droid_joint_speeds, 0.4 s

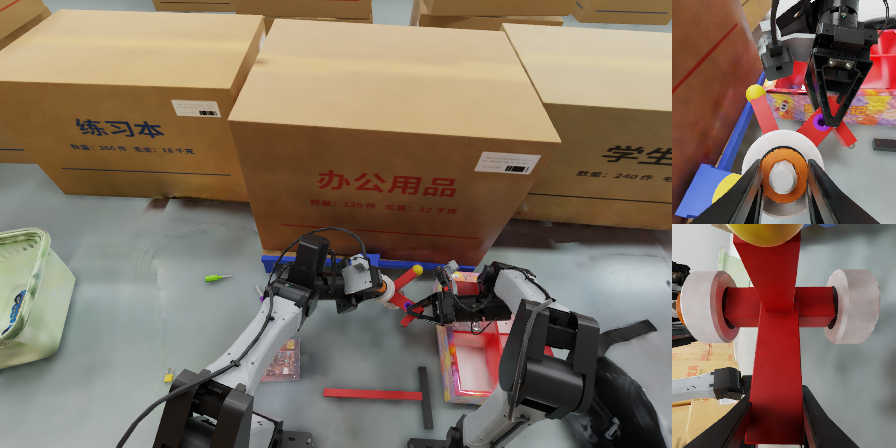R joints -15 103 61 -74 -65 -44, 270 -115 138, 6 92 -38, 26 -38 -89, 28. L joints -16 78 48 -11 49 45, 296 -21 198, 26 -87 -42, -96 -20 -20, 31. Camera -57 55 863, 62 2 -79, 5 -100 1

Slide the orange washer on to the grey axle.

[0.00, 0.00, 0.00, 0.00, 0.00, 0.00, 1.00, 0.00, 0.00, 0.00, -0.01, 0.00, 0.00, 0.55]
